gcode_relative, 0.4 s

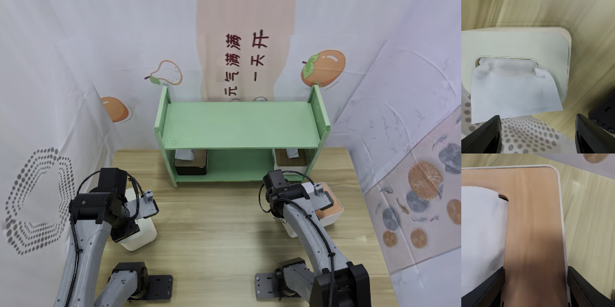R 180 -306 149, 17 -66 -73, -94 -32 8, 48. L 150 252 189, 22 13 -97, -85 -47 -25, 59. Camera -135 -37 951, 57 -2 -82, -2 -100 1

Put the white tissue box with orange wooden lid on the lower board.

T1 G91 G1 X0.7 Y46.9 Z14.6 A1.9 B-1.8 C27.5 S6.2
T2 G91 G1 X0.0 Y0.0 Z0.0 A0.0 B0.0 C0.0 S59.5
